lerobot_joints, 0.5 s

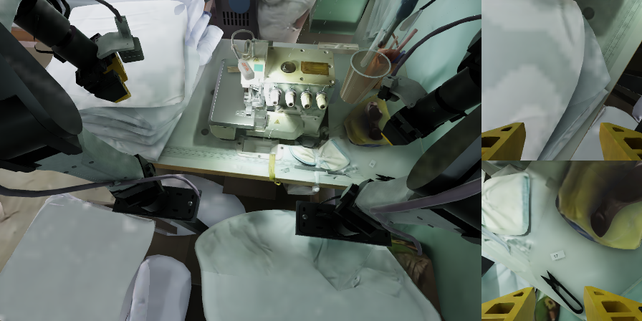R joints -32 76 54 -66 -8 -73, 197 -318 135, 11 11 -99, 66 -75 -1, 34. L joints 31 81 73 -84 17 94, 215 300 202, 12 -27 -96, -89 -47 2, 51. Camera -110 -21 581, 40 9 -91, 12 -99 -4
{"right_j1.pos": -31.5, "right_j2.pos": 75.8, "right_j3.pos": 54.4, "right_j4.pos": -66.3, "right_j5.pos": -8.1, "right_j6.pos": -72.5, "right_grip.pos": 36, "left_j1.pos": 31.4, "left_j2.pos": 81.1, "left_j3.pos": 72.7, "left_j4.pos": -84.0, "left_j5.pos": 17.0, "left_j6.pos": 93.9, "left_grip.pos": 54}

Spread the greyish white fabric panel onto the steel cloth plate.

{"right_j1.pos": -29.8, "right_j2.pos": 81.1, "right_j3.pos": 44.1, "right_j4.pos": -53.8, "right_j5.pos": -0.8, "right_j6.pos": -81.6, "right_grip.pos": 36, "left_j1.pos": 31.4, "left_j2.pos": 82.9, "left_j3.pos": 68.7, "left_j4.pos": -81.0, "left_j5.pos": 14.9, "left_j6.pos": 107.3, "left_grip.pos": 47}
